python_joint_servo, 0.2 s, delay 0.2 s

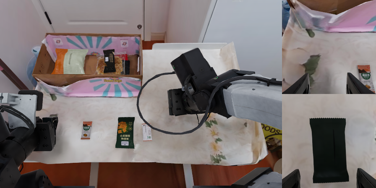R joints 29 78 36 -24 10 22, 261 -121 47, 42 3 -91, 7 -100 0, 66. L joints 17 13 16 -46 13 12, 181 248 102, 74 0 -67, 1 -100 0, 44. Camera -25 5 570, 52 0 -86, 0 -100 0
right.servo_j([0.498, 1.364, 0.621, -0.425, 0.171, 0.389])
right.gripper.move(0.066)
left.servo_j([0.303, 0.234, 0.285, -0.805, 0.220, 0.203])
left.gripper.move(0.044)

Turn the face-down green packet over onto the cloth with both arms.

right.servo_j([0.458, 1.478, 0.584, -0.279, 0.134, 0.304])
right.gripper.move(0.067)
left.gripper.move(0.045)
